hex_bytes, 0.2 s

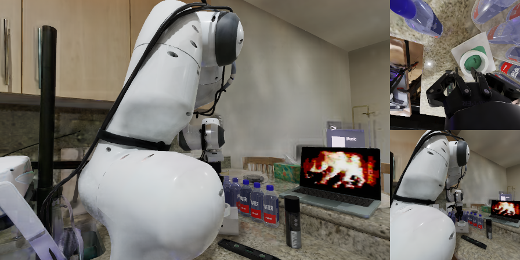R 75 270 816, 1 100 0, 63 0 77, 43. Camera 406, 0 -4 100, 100 3 0

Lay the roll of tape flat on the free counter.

8078078E8800800800813
